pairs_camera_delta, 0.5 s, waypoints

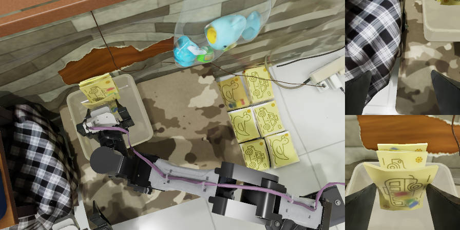R -181 -21 859, -35 -88 32, 93 -35 6, 72. L -231 234 796, -36 -77 52, 92 -38 9, 87. Camera 948, 0 -21 -98

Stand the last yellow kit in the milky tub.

R: position x=-9 y=-22 z=+14 rotation rx=+0.1 ry=-0.2 rz=+0.2 grip=-3 | L: position x=+0 y=+0 z=+0 rotation rx=+0.1 ry=+0.0 rz=-0.1
